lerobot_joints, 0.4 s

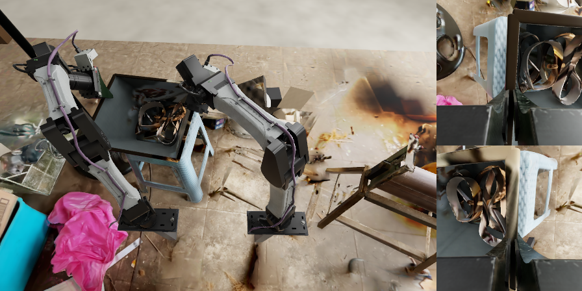R joints 42 104 101 -50 12 54, 348 76 207, 57 24 -79, -15 -91 -38, 4. L joints 34 114 115 -69 37 29, 402 391 205, 58 -34 -74, -15 -94 32, 5. Camera -148 -31 844, 48 2 -88, 3 -100 -1
{"right_j1.pos": 41.8, "right_j2.pos": 104.1, "right_j3.pos": 100.8, "right_j4.pos": -50.1, "right_j5.pos": 11.7, "right_j6.pos": 53.8, "right_grip.pos": 5, "left_j1.pos": 33.6, "left_j2.pos": 113.8, "left_j3.pos": 114.8, "left_j4.pos": -69.2, "left_j5.pos": 37.0, "left_j6.pos": 28.6, "left_grip.pos": 6}

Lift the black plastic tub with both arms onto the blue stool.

{"right_j1.pos": 41.8, "right_j2.pos": 104.7, "right_j3.pos": 102.1, "right_j4.pos": -52.6, "right_j5.pos": 11.6, "right_j6.pos": 55.6, "right_grip.pos": 0, "left_j1.pos": 33.6, "left_j2.pos": 114.0, "left_j3.pos": 115.3, "left_j4.pos": -69.7, "left_j5.pos": 38.2, "left_j6.pos": 30.4, "left_grip.pos": 0}
